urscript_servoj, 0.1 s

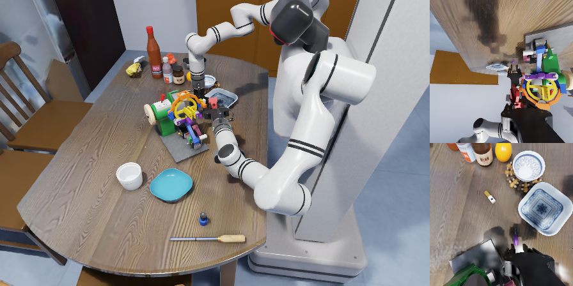R joints 54 95 -124 -61 -120 -83 -65, 372 -214 49, 1 -6 -100, -98 -21 1, 29. L joints -15 -89 141 97 -153 -22 -64, 280 -43 207, 29 -93 -20, 95 30 -3, 22. Camera 158 725 807, 11 -70 -71, -99 -15 -1
servoj([0.9494, 1.6496, -2.1726, -1.0605, -2.0967, -1.4573, -1.1341]) # right
rq_move(140) # right
servoj([-0.2593, -1.5484, 2.4583, 1.6876, -2.6676, -0.3921, -1.1153]) # left
rq_move(169) # left

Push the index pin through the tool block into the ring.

servoj([0.9460, 1.6557, -2.1760, -1.0519, -2.1001, -1.4473, -1.1443]) # right
rq_move(144) # right
rq_move(255) # left
